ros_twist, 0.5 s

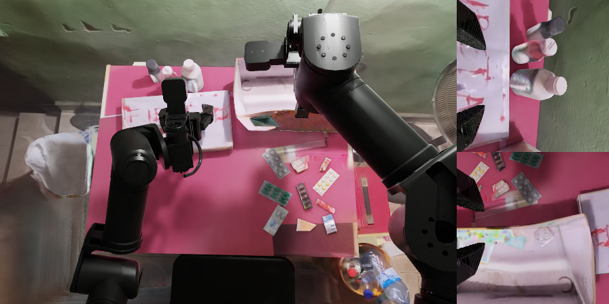R 587 -134 163, -10 -7 -99, 99 -2 -10, 44. L 603 146 72, 64 7 -76, 11 -99 0, 75. Camera 302 16 873, 22 2 -98, 4 -100 -1

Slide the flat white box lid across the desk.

right_twist: {linear: {x: 0.001, y: 0.000, z: 0.000}, angular: {x: 0.00, y: 0.00, z: 0.00}}
right_gripper: {position: 0.044}
left_twist: {linear: {x: 0.072, y: 0.119, z: -0.018}, angular: {x: -0.01, y: 0.12, z: 0.01}}
left_gripper: {position: 0.074}
